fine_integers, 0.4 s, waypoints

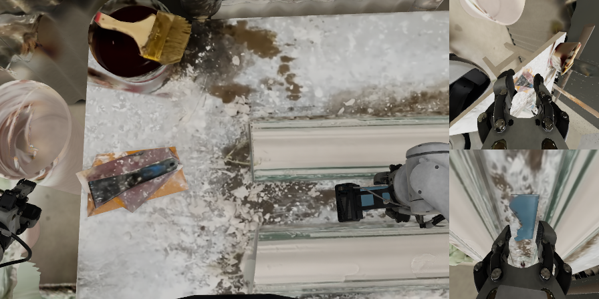R 324 -335 19, 0 0 -100, 100 4 0, 53. L 340 340 94, 62 -18 -76, 73 -23 65, 37. Camera 210 -12 1086, 20 -1 -98, -3 -100 0
32367,-33474,1880,21770,22622,56,5328,34017,33952,9352,20321,14946,5641,3688

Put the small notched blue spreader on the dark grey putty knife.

32344,-33557,986,21863,22546,91,5398,34016,33928,9356,20319,14929,5631,3783
